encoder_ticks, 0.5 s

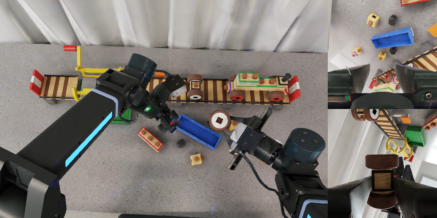R joints -5 76 21 26 -48 -45, 317 -146 252, 64 69 -34, -77 53 -36, 32. L joints -25 117 86 -45 33 25, 347 -18 205, -7 -59 -81, 79 46 -40, 46. Camera 150 3 845, 33 1 -94, -1 -100 -1
1993,2915,2290,2342,1499,1537,32,1760,3377,3022,1534,2425,2333,46

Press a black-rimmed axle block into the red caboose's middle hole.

1993,2915,2290,2342,1499,1537,0,1761,3375,3015,1552,2406,2318,47
